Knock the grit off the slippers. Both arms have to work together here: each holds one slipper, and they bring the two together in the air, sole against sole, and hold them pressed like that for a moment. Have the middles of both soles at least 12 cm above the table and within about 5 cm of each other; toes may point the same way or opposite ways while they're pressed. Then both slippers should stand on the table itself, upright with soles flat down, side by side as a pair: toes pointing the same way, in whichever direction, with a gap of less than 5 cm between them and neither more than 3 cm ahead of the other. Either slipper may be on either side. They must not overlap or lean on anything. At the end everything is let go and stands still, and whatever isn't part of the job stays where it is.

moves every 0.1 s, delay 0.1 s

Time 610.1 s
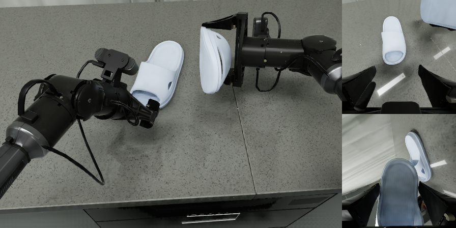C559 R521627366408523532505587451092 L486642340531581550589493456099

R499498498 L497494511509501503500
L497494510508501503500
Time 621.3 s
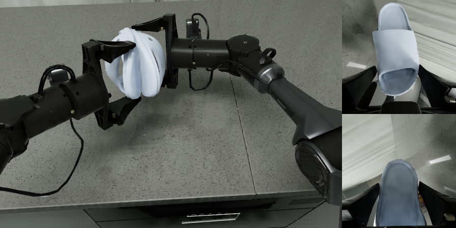C559 R485626364405519525505587452092 L489608337571526565498408539096

hold
hold
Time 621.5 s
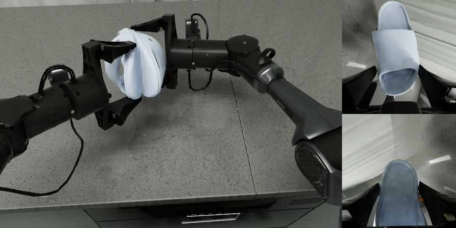C559 R484626364405519524505587452092 L489608337571526565498408539096

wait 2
R507500500 L493500501
R514500501 L486500501
R529501503 L471501501
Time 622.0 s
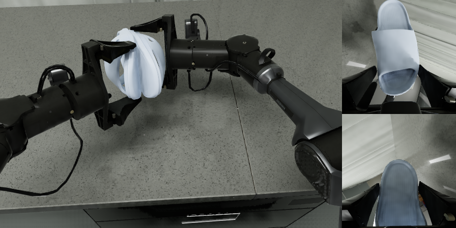C559 R484626363405519523506587452092 L489608337572526564497408540096

R545501507 L458503501
R548500512500503500490 L459504500500498502490
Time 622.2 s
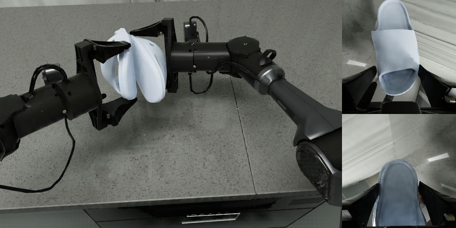C559 R485626360404519519508587452092 L486607336574524563497408539096

R545499516500505500490 L466505499500497503490
R532499514500506500490 L478506499499497502490
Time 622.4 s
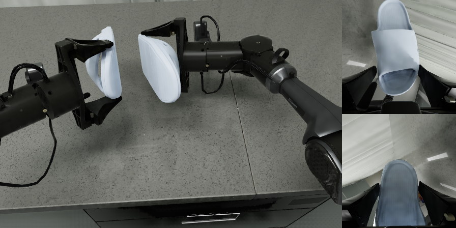C559 R492626361404519518508587452092 L479607336573524564497408539096

R521500511500505500490 L486506500499497502490
R516500511499505500490 L491507502499497501490
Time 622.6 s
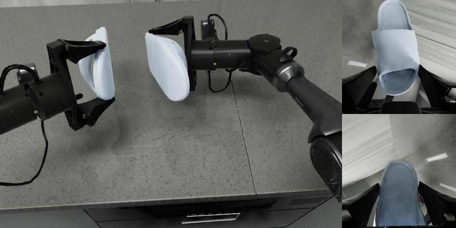C559 R494626361404519518508588453092 L477606336573524563497408539096

R515500512499505500490 L492507502499497501490
R516500512499506501490 L492507503499497501490
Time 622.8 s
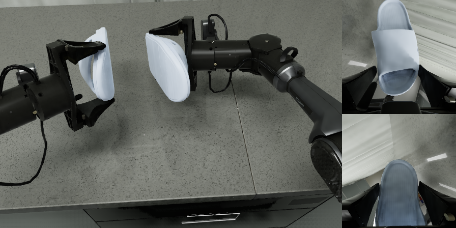C559 R494626361404519518509588453092 L477606335574524563498408538096

R516500512499506501490 L492507503499496501490
R513500511499505501490 L493506502499497501490
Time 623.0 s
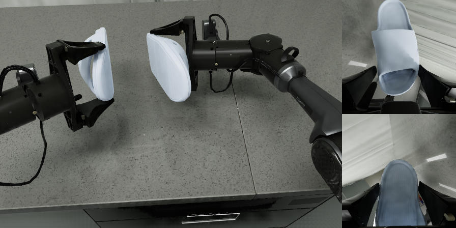C559 R495626361404520518509588453092 L477607335574525563498408538096

R508499509499504501490 L494504502499497501490
R504499506 L496502503
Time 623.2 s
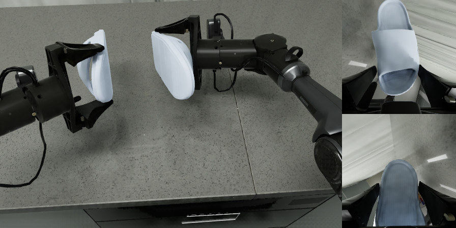C559 R497626363404519521507588452092 L476608335573525564498408539096

R501500503 L497501502
L498501501
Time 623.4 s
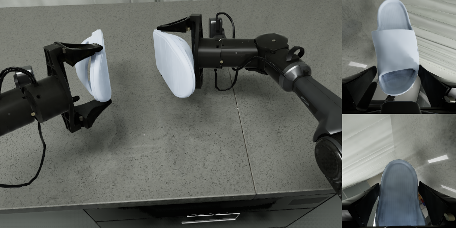C559 R498626363404519522506588452092 L476608336572526564498408539096

hold
hold
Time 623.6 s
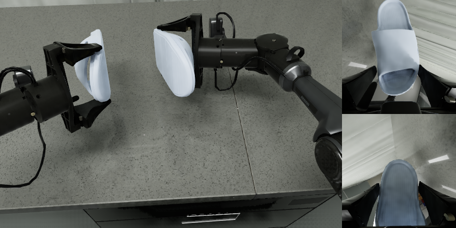C559 R498626364404519523506588452092 L475608336572526565498408539096

hold
hold
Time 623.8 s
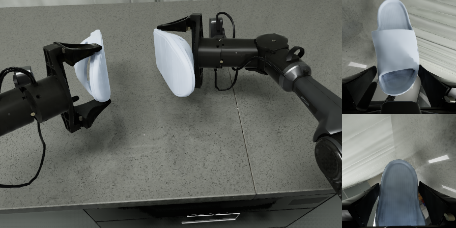C559 R498626364404519523506588452092 L475608336572526565498408539096

R505502499500499498490 L495501499500502501490
R511504498500498497490 L490502497500503503490
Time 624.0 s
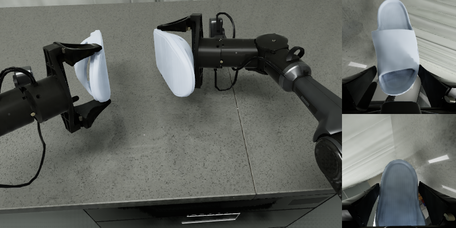C559 R498626364405519523506587452092 L475608336571526565498408539096

R513511487502494489490 L496511491499510512490
R513517475503490482490 L504519487498516520490
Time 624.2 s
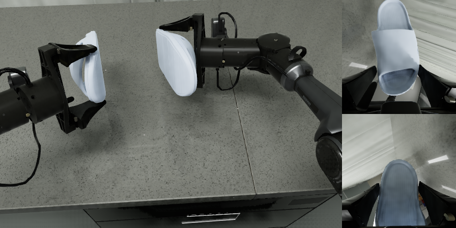C559 R500627364405521523508587452092 L473609335571528565500408540096

R511525463505486472490 L511530485497521529490
R510530457506484466490 L515539486496523535490
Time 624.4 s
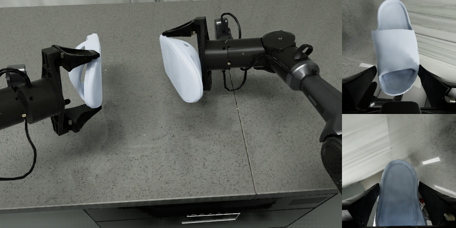C559 R502629360406530518519587455092 L473612333572537558516409539096

R512534460507484461490 L514541491498523539490
R515536466509486459490 L510541496501522541490
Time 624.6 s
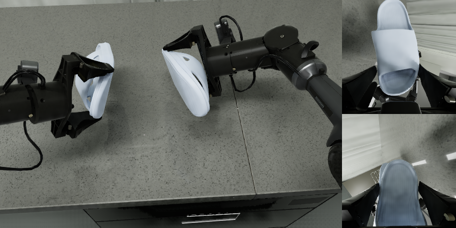C559 R505632354412546512539584461092 L476618330571553547539416537096

R520533479512489458490 L505537504506520542490
R525528493515492458490 L501534511510518542490
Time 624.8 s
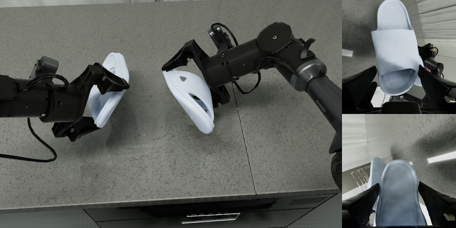C559 R507637347423564506560574470092 L479624328563569536561427531096

R527520510519496459490 L500528520515518542490
R528515523522498459490 L499522527519518541490
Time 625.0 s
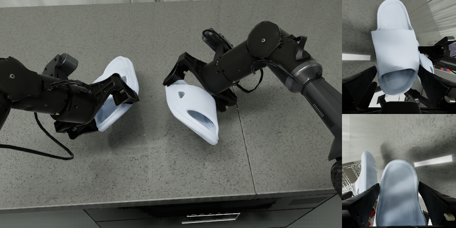C559 R511640344439579506577561480092 L480630328551581531580443519096

R525506539526501461490 L503516535524518539490
R523500549529502462490 L506511540528519538490
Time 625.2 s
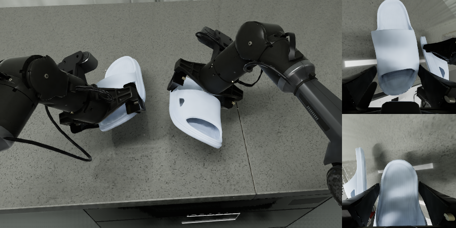C559 R514641346456589514588546488092 L480635329536588531592461505096

R516495559532504464490 L508519538527517530490
R511492564534505465490 L508527535524514522490
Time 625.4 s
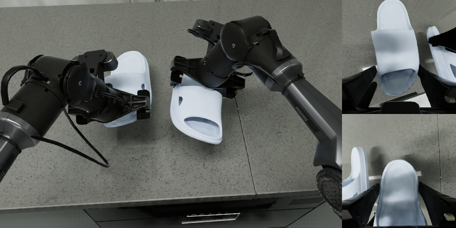C559 R516640351472593526595530494092 L482640333523591536597479491096

R507506555527505472490 L504530528518509513490
R504520544519505478490 L501529522514505508490
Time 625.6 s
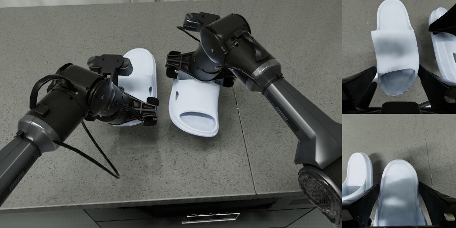C559 R517641359488591539599515496092 L483646336516590541598490483096

R503526532513503485490 L500520518512504504490
R503525526510501490490 L500512517511504503490
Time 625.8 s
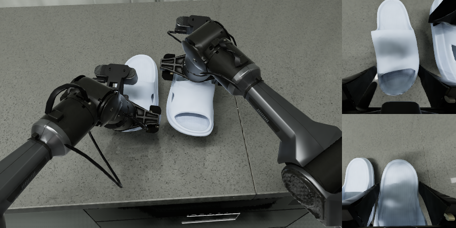C559 R517646362498591542600505493091 L483653337514590542598493482096

R503516522511499493490 L501502516511504503490
R504511520511498494490 L500495516510504503490
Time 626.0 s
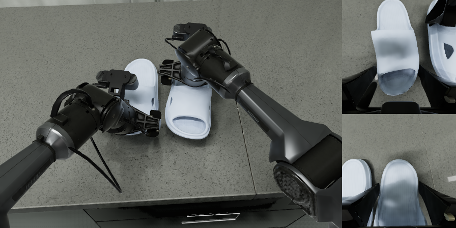C559 R516652363501591542600503492091 L483656337514590542598493482096

R504504520511498494490 L500491515510504502490
R503498520511498494490 L500490515510504502490
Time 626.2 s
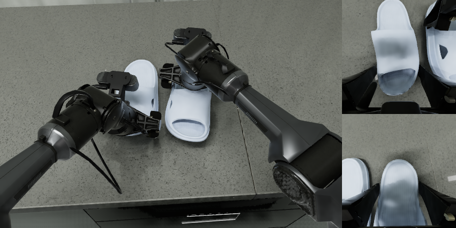C559 R517655363501591542600503491091 L483657337514590542598493482096

R503494519511497494490 L500490515510504502490
R503493519511497494490 L500491515510504503490
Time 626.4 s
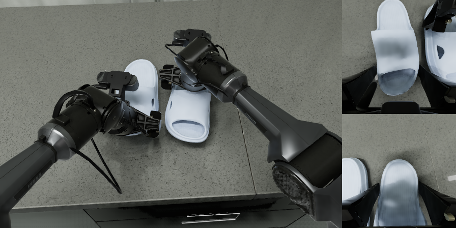C559 R517655363502591541600503491091 L483657337514589543598493482096

R503492519511497494490 L499492513509503503490
R503492519511497494490 L499494509506503502490
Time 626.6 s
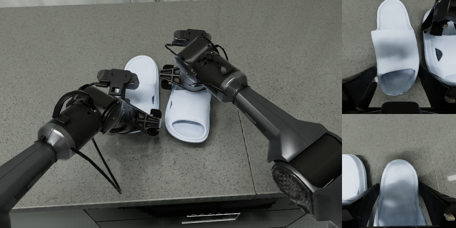C559 R517655363502591542600502491091 L483656339514588546598495481096

R504493517510497495490 L500496505504501501490
R504493513508498496490 L501497502
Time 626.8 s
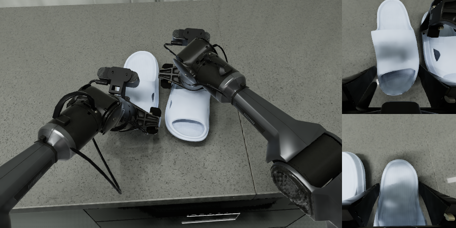C559 R516655365502589545600502492091 L483655340513587548598497479096

R505494509505499496490 L500498501
R505497505503500497490
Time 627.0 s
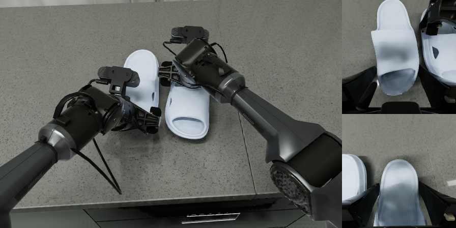C559 R516654367502587549600501493091 L483655341513586549598497479096

R503498502
R502499501
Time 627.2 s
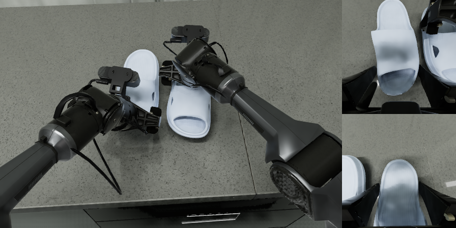C559 R517654367504587550600499493091 L483655341513586549598498479096

hold
hold
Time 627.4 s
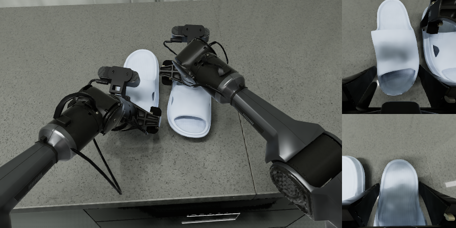C559 R517654368504586550600499493091 L483655341513586549598497479096

hold
R500504500 L498502498
R500508500 L497506496
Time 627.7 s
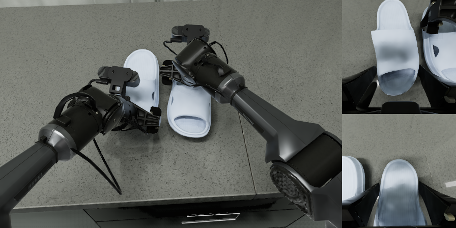C559 R517654368504586550600499493091 L483655341513586549598497479096

R500510500 L497510496
R500512500 L497512497
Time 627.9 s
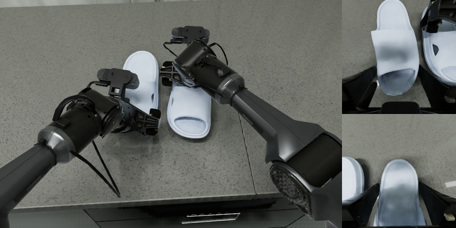C559 R517655368504586550600499493091 L482656340513586549598497479096

R500512500 L498511499
R500511500 L499511500
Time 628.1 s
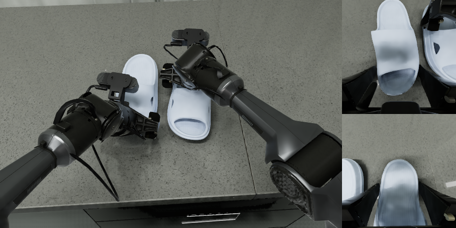C559 R517657368504586550600499493091 L482658339513586549598497479096

R500508500 L499507501
R500505500 L499505501
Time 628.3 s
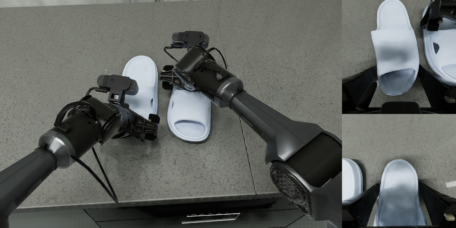C559 R517658368504586550600499493091 L482659339513586550598497479096

R500503500499500500514 L499504501500500500514
R500503500499500500509 L499503501500500500505
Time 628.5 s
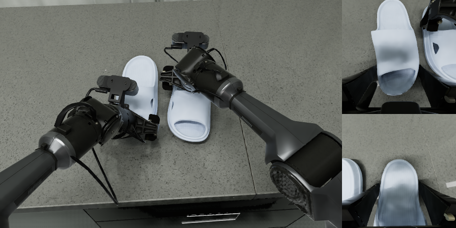C559 R517659368504586551600499493092 L482660339514585550598497479096

R500503500499500499507 L499503501
R500503500 L498503500
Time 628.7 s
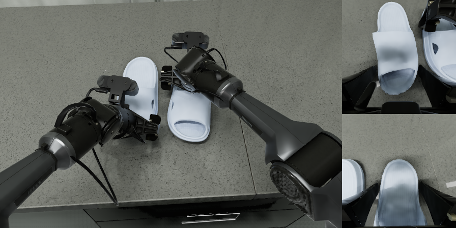C559 R517659368504586551600499493098 L482660339514585551598497478099

R500502500 L498504499
L498504499
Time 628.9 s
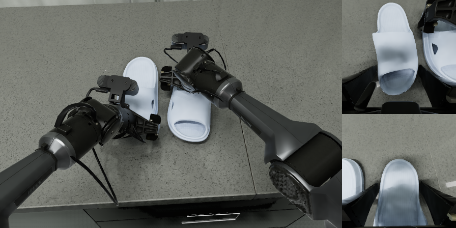C559 R517659368504586550600499493099 L482659340514585551598497478099

R500499499 L499502498
R501498499 L499500498
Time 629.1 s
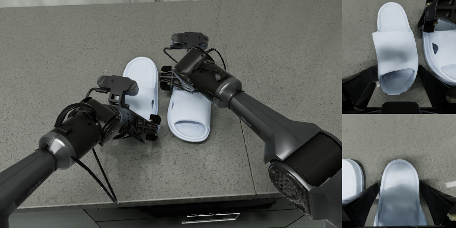C559 R517659368504586550600499493099 L482660339514585551598497478099

R501491500 L498493494
R500484501 L498487490
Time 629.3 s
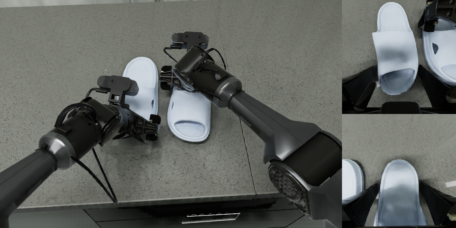C559 R517659368505586550600499493099 L482660339514585551598497478099

R500472501501499501500 L497474482
R501464501 L497465476
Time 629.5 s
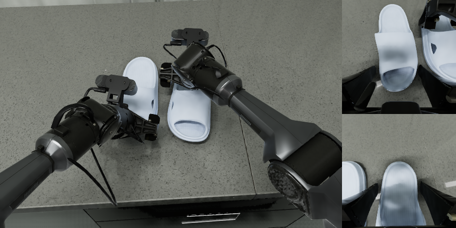C559 R517656368505586551600498493099 L481657338514585551598497479099

R504455496503498502500 L495455468
R508446492504498503500 L494448463
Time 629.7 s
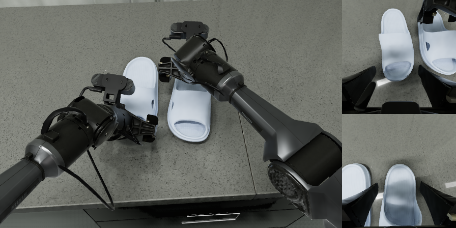C559 R517651369504586551600499494099 L481651334513585551598498478099

R511452487504498503500 L492456465498500500500
R512459484504499503500 L491466469
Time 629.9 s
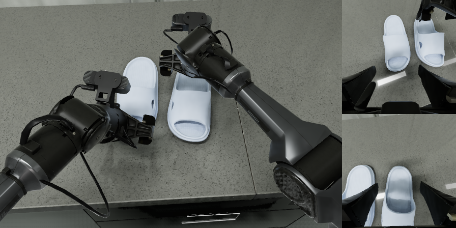C559 R518643367502585553600500495099 L480642329513584552598498478099

R509475488 L494482479497500501500
R507489492 L497492487497501501500
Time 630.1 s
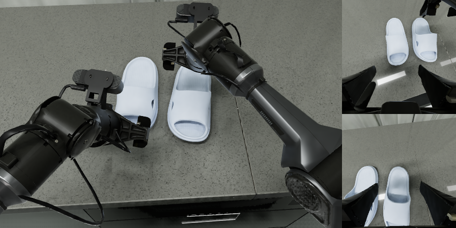C559 R519636365500583555600502496099 L478636324514584552598497479099

R504498497 L500499494
R502501498 L501501497
